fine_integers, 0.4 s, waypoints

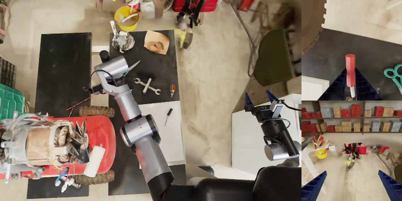R 442 -217 139, 96 15 -25, 15 -99 -2, 103. L 430 473 60, -10 11 -99, 95 29 -7, 18. Camera 195 291 1008, 21 1 -98, 4 -100 0
44227,-21655,13873,-23924,-1661,-18575,10340,42992,47345,5998,-17866,-24016,-341,1776

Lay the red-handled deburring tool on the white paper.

44226,-21655,13873,-23924,-1661,-18575,10340,47640,42326,8185,-22889,-20224,-1020,0
